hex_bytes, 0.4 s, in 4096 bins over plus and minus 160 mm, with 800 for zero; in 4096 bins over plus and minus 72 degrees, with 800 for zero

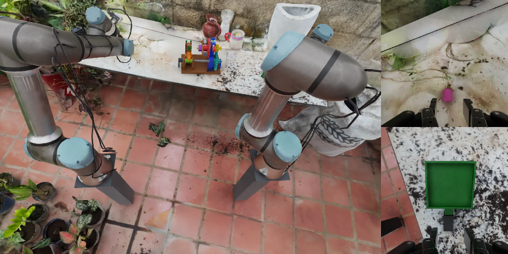R 512 857 786, -12 99 7, 52 0 86, 41. L -382 841 1051, 8 85 52, 80 25 -54, 41. Camera 944, 2 87 50, 100 -2 0

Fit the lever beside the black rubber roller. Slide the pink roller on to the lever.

8037F99BA80080080085680C7F99E080F7EA7FA873
